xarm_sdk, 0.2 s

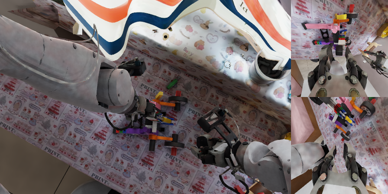R 323 -42 151, -11 66 -74, 78 -40 -48, 22. L 344 125 151, 12 -33 -93, 35 -87 36, 35. Camera 202 52 1030, 20 11 -97, 46 -89 0
right.set_servo_cartesian([322.6, -41.6, 151.5, -147.3, -28.4, 45.8])
right.set_gripper_position(155)
left.set_servo_cartesian([344.1, 125.3, 150.9, 159.2, 0.9, 21.9])
left.set_gripper_position(249)

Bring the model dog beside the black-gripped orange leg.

right.set_servo_cartesian([320.7, -55.4, 152.9, -152.9, -29.8, 56.1])
right.set_gripper_position(157)
left.set_servo_cartesian([339.7, 127.8, 158.1, 159.0, 0.6, 22.1])
left.set_gripper_position(257)
